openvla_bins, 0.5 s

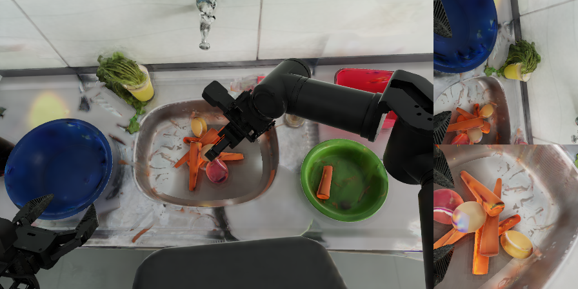R 3 9 899, -34 33 88, 62 -62 47, 78. L -312 112 678, 21 -58 79, 98 18 -13, 95. Camera 958, -5 -34 -94

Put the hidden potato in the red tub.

117 137 156 128 128 128 211 128 128 128 128 128 128 255
